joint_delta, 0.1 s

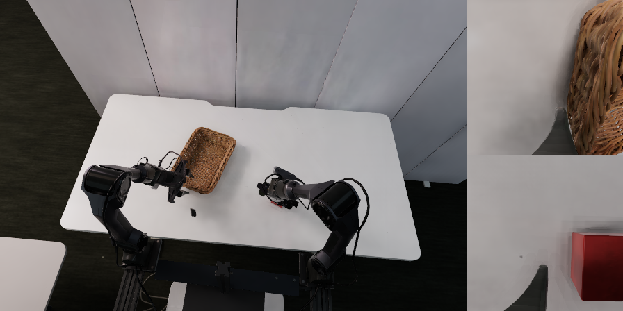R joints 43 101 -40 -38 31 99, 249 -171 53, 28 -12 -95, -41 -91 0, 82. L joints -9 96 -28 -77 21 -10, 264 188 70, 26 -41 -87, 90 -21 37, 59. Camera -193 -22 1116, 50 3 -87, 9 -100 1

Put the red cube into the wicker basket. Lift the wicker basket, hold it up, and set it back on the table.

R478550511433457560499 L477557502340488652484
